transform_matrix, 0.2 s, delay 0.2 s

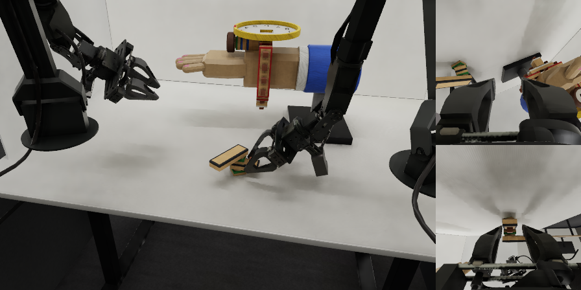R 203 -18 43, 2 70 -72, -100 5 1, 46. L 244 224 178, 45 -63 -64, 88 18 44, 29. Camera -451 -73 476, 84 17 -52, 20 -98 0
right matrix: -0.041 -0.999 0.023 0.203 -0.716 0.045 0.696 -0.018 -0.697 0.012 -0.717 0.043; gripper: 0.046
left matrix: 0.159 0.878 0.451 0.244 0.758 0.184 -0.625 0.224 -0.632 0.442 -0.637 0.178; gripper: 0.029

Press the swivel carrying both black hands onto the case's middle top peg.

right matrix: -0.025 -0.999 0.026 0.206 -0.708 0.037 0.705 -0.004 -0.706 -0.001 -0.709 0.037
left matrix: 0.159 0.878 0.452 0.244 0.759 0.184 -0.625 0.224 -0.631 0.442 -0.637 0.178; gripper: 0.030
